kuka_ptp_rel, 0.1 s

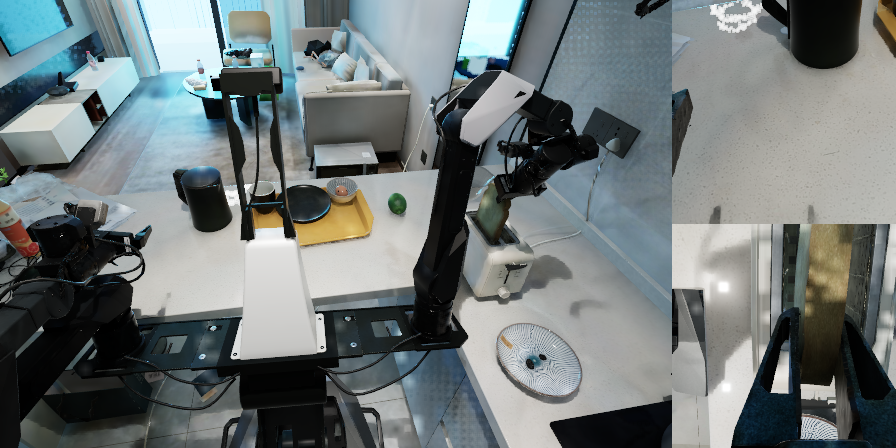R joints -76 95 -73 57 42 -78, 190 -553 279, 42 2 -91, 8 -100 1, 14. L joints 2 0 -1 -3 -3 8, 148 329 282, 97 -3 -24, -6 -99 -11, 101. Camera -445 -89 777, 75 -6 -65, -8 -100 1

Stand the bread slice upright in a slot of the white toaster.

R: PTP_REL {A1 0.78, A2 0.36, A3 3.34, A4 -4.49, A5 -0.14, A6 1.03}
R: GRIP(0.0)
